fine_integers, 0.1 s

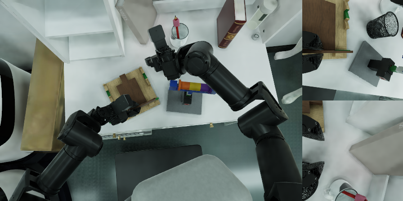R 573 -18 127, 51 12 -85, 30 -95 4, 47. L 371 81 63, 24 -59 -77, -93 -35 -2, 6. Camera 201 41 1003, 20 -2 -98, -10 -99 0
57325,-1778,12724,-29456,-4623,-8440,4729,37091,8105,6325,21733,-15100,8039,606

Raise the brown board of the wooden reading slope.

57317,-1797,12698,-29445,-4608,-8456,4746,36232,7403,6212,21624,-15026,7911,0
